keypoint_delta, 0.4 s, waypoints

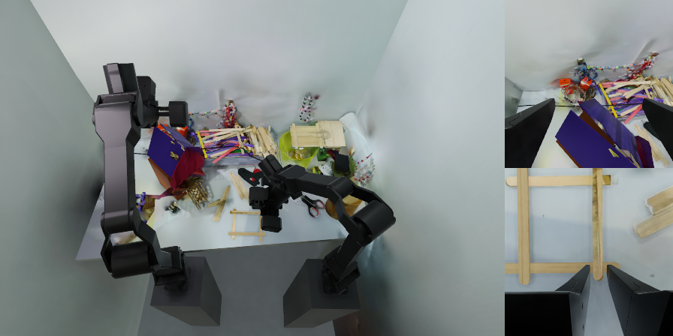R 49 846 396, -34 94 0, 2 0 100, 16. L -240 524 532, 3 66 75, 100 -2 -2, 86. Camera 863, 1 83 56, 100 -2 0

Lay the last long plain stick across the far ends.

R500495500499500486500501511 L500500500500500500500500499
